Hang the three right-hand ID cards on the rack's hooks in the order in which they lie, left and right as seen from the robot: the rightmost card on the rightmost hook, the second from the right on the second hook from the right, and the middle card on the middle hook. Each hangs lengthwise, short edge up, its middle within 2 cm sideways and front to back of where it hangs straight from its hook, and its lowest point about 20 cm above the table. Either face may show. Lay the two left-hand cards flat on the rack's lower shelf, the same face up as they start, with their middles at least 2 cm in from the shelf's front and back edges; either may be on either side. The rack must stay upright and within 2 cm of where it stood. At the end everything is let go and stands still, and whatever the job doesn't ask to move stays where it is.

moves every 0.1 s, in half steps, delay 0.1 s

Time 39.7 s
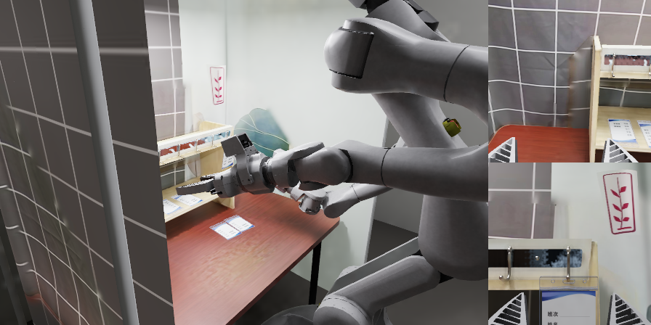C520 R496592546427469562565500576077e623577472 L466583441423536552557503582078e581522332

hold
hold
R512512485497502495500
R524522471495502493500
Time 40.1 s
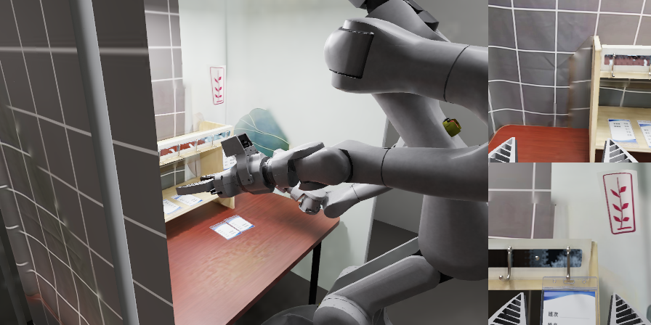C520 R496592546428470562565500576078e623577471 L466583441423536552557503582078e581522332

R523550463488502486500
R517570466485504480500
R514570472483504479500
R509572475482504481500
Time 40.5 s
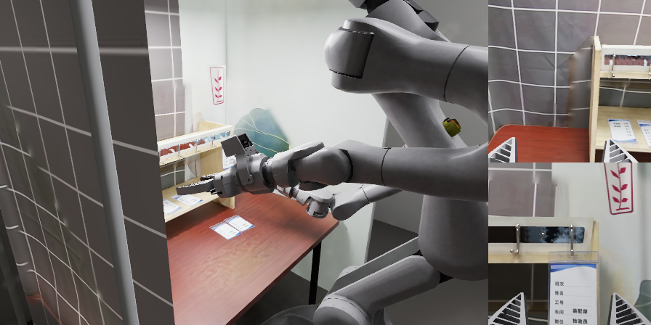C520 R500600540427481565567500575078e628574465 L466583441423536552557503582078e581522332

R505578478481506479500
R502570482482506481500
R500570484480504481496
R498576484479504479500
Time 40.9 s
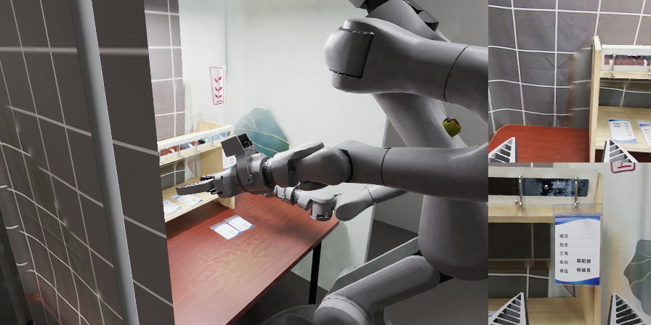C520 R500614537428499569569500572077e629571459 L466583441423536552557503582078e581522332

R500568484482504481500
R498570486482504483500
R496576487480504481500
R495568489482504481500
